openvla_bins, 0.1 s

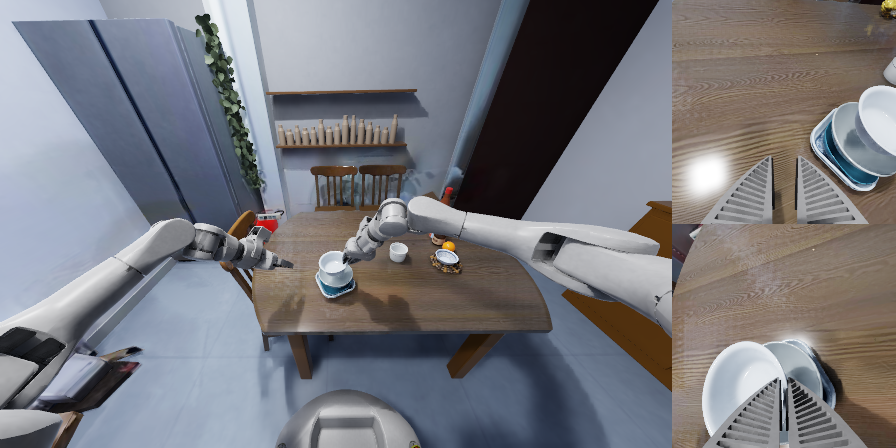R 42 151 756, -32 51 80, 93 32 17, 5. L -192 165 746, 39 36 85, 91 0 -42, 24. Base. Camera 689, -2 -83 -56

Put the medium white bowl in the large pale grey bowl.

129 131 131 128 128 128 0 128 128 128 128 128 128 51 128 128 128
